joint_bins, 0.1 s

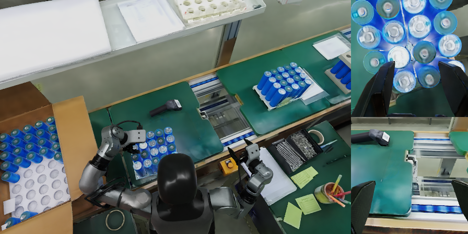R joints -8 -20 -58 -36 6 53 79, 238 -275 156, 88 38 -28, 38 -92 -3, 82. L joints -94 90 -52 -14 -35 42 -92, 241 159 208, 0 -45 -89, -100 3 -1, 48. Camera -89 18 1059, 48 -2 -88, -7 -100 -1

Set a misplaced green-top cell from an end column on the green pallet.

128 128 128 128 128 128 128 255 117 129 111 129 127 117 128 148
